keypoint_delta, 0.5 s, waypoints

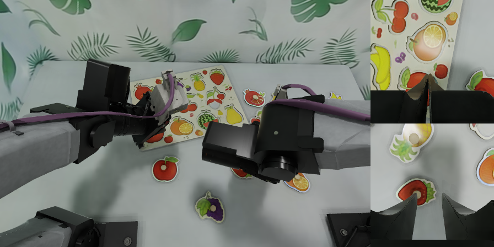R 168 464 142, 29 86 42, 89 -8 -45, 32. L -48 465 227, 65 67 36, 41 8 -91, 0. Camera 512, 1 89 46, 100 -2 0

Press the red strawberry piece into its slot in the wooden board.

R487500495500496507491502508 L503500499506497496508497497
